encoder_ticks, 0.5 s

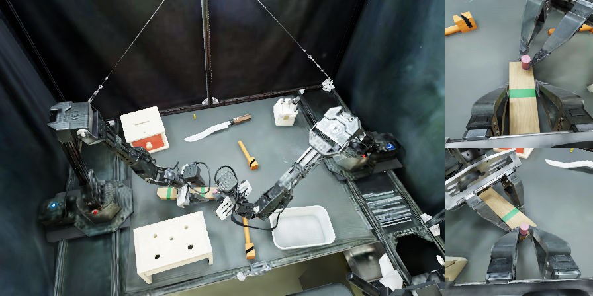R joints 24 40 -6 -67 66 117, -49 72 44, 72 46 -53, 55 -83 2, 13. L joints 3 6 63 22 -35 -8, -28 108 15, -18 -78 -60, -97 24 -1, 42. Camera -510 150 905, 60 -13 -79, -22 -97 -1
2322,2507,1983,1287,2804,3377,13,2078,2120,2768,2295,1650,1960,42

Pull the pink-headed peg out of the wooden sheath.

2323,2473,1975,1302,2821,3338,0,2079,2120,2767,2293,1648,1961,25
